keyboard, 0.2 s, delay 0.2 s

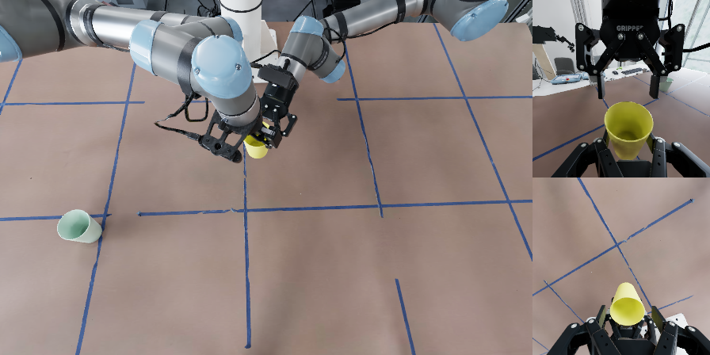R -11 593 377, 12 97 23, -89 0 46, 88. L 4 654 404, -40 50 -77, -89 0 46, 69. Camera 806, 4 91 42, 100 -4 0

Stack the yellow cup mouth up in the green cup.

R> d3 f1 w5 L> x29
